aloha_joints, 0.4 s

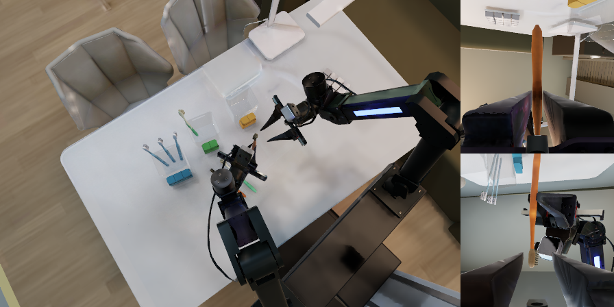R joints 4 110 49 28 -68 -33, 375 -56 289, 22 96 -20, -97 23 4, 36. L joints -20 129 48 58 51 17, 382 -14 213, 30 -92 -25, 95 32 -5, 11. Camera 285 172 1032, 16 -14 -98, -67 -74 0
[-0.358, 2.252, 0.837, 1.012, 0.891, 0.292, 0.13, 0.073, 1.928, 0.847, 0.487, -1.191, -0.582, 0.42]

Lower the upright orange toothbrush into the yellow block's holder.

[-0.354, 2.264, 0.849, 1.053, 0.929, 0.305, 0.00, 0.078, 1.938, 0.853, 0.503, -1.183, -0.571, 0.42]
